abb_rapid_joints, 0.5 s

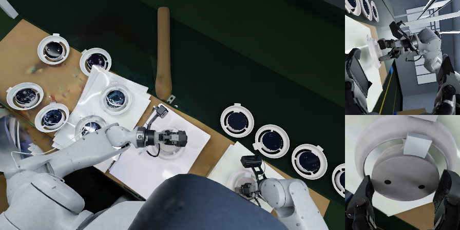R joints -42 -39 23 -102 -23 10 74, 332 -182 77, -4 19 -98, 61 -77 -17, 89. L joints 90 -52 -61 -89 -27 -38 -33, 350 110 195, 50 -86 9, -17 0 98, 96. Camera 163 51 1064, 26 16 -95, 53 -85 0
T_ROB_R: MoveAbsJ [-41.8,-39.5,23.3,-102.0,-23.3,9.6,73.7], vmax, fine, tool0;
T_ROB_R: g_MoveTo 88.9;
T_ROB_L: MoveAbsJ [90.1,-51.7,-60.9,-89.1,-27.0,-37.5,-33.2], vmax, fine, tool0;
T_ROB_L: g_MoveTo 96.5;

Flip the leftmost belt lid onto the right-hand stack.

T_ROB_R: MoveAbsJ [-37.5,-42.5,15.6,-100.3,-27.2,13.5,73.9], vmax, fine, tool0;
T_ROB_R: g_MoveTo 49.9;
T_ROB_L: MoveAbsJ [90.2,-51.9,-61.2,-89.1,-26.9,-37.4,-33.5], vmax, fine, tool0;
T_ROB_L: g_MoveTo 97.1;
